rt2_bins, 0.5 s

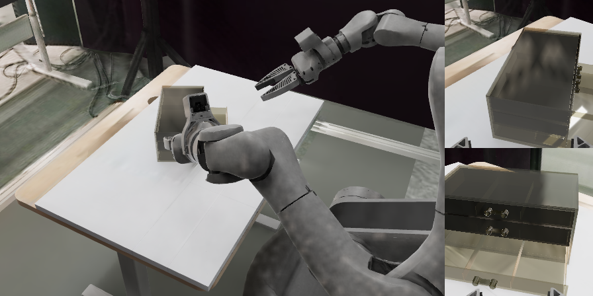R 465 -269 116, 65 58 -50, 67 -74 0, 47. L 494 104 187, 60 -58 -56, -70 -71 -2, 73. Camera 56 753 811, 36 -68 -64, -88 -48 1

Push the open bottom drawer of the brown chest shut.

0 138 128 114 127 132 145 153 142 112 122 129 133 109 101
